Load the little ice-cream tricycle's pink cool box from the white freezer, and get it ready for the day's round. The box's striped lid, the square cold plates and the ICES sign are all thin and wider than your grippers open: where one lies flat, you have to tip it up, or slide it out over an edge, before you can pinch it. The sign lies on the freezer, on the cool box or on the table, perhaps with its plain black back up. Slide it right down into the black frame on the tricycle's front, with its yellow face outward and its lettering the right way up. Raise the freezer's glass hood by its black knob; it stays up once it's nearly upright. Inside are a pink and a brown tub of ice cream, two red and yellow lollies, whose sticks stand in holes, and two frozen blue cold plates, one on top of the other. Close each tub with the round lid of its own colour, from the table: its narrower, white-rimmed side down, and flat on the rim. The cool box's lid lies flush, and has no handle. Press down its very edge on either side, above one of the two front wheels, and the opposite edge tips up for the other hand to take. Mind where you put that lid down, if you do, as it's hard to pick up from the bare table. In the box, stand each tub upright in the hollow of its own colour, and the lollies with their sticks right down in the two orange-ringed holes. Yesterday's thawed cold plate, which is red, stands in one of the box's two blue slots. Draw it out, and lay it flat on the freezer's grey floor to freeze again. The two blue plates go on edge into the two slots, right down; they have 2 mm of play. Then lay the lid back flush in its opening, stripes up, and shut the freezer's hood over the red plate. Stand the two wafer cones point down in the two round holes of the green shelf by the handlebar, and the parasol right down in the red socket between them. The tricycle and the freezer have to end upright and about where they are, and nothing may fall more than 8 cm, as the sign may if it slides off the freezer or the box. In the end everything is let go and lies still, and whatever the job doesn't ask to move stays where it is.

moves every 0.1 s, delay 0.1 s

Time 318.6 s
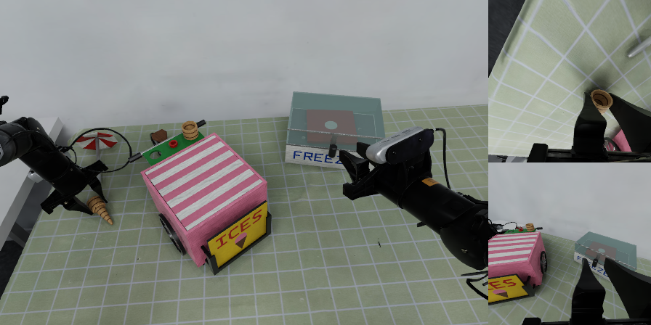C549 R541606344456525587589496546033 L408652346518598498574488567031

L499500500500500500507
hold
hold
hold
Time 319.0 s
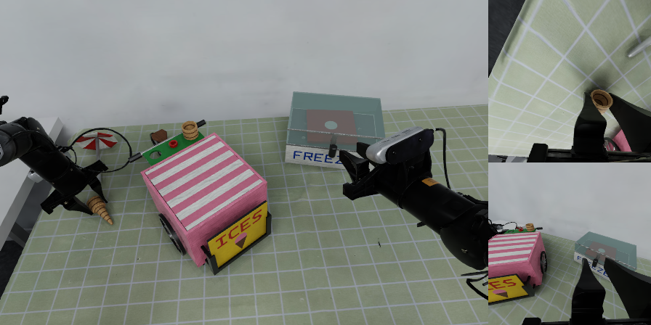C549 R541606344456525587589496546033 L408652346518598498574488567031

L500486499501500501500
L500472499502500501500
L500466501510501502500
L500467502518503503500
L501471504522504504500
L501473509525503505500
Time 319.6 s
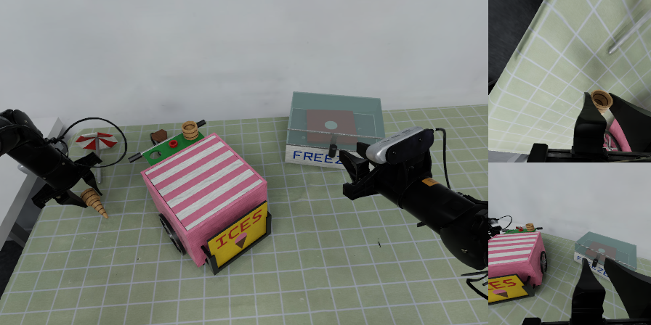C549 R541606344456525587589496546033 L408643346515598508575483563031

L502471511525503505500
L503470511525503506500
L504468512525503507500
L505467513525502508500
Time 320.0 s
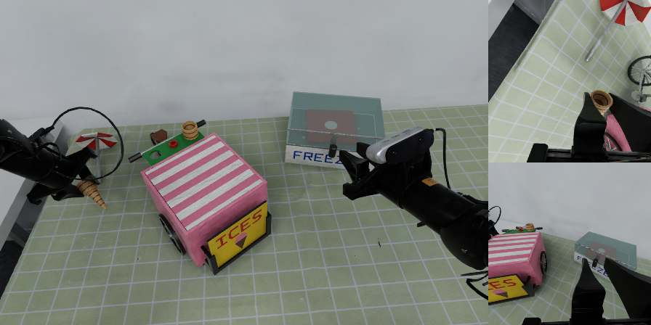C549 R541606344456525587589496546033 L409636349511593534579471554032

L507466514525502508500
L509465514525502509500
L511463514524502511500
L512461514524501512500
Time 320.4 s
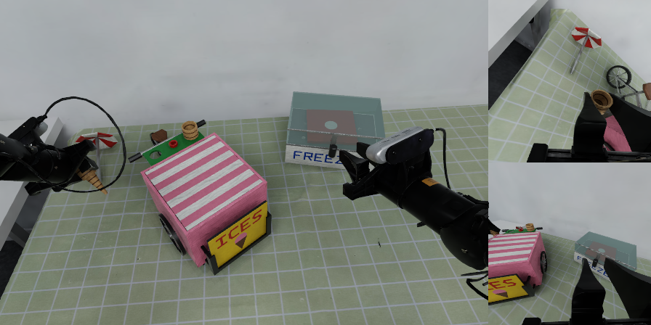C549 R541606344456525587589496546033 L411627353505582557583465543032

L514458514523500513500
L515457513522499513500
L518456512521497515500
L520456510520497516500
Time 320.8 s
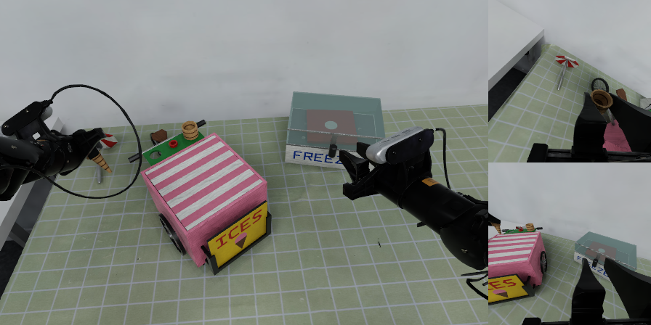C549 R541606344456525587589496546033 L417613360494563578589468532032

L527456507518496518500
L532456505516494518500
L535467499511493518500
L536477495507492516500
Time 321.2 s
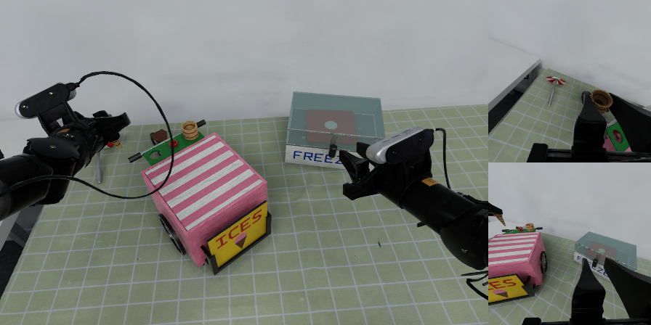C549 R541606344456525587589496546033 L426602362483546587593479530032

L533482494505492515500
L521489496503494510500
L516499496501495507500
L515504497500495506500
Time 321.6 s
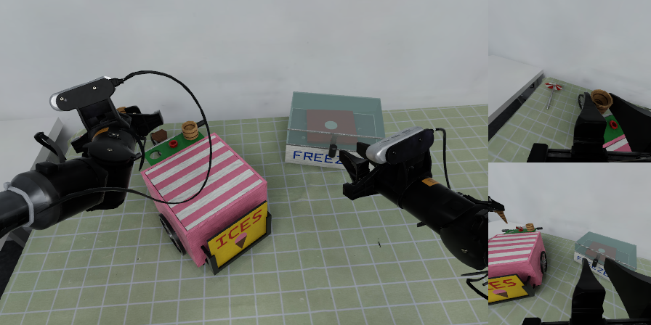C549 R541606344456525587589496546033 L437596360471538588594492534032

L515506497500496505500
L515505497500497504500
L512504498500497504500
L510502498500497503500
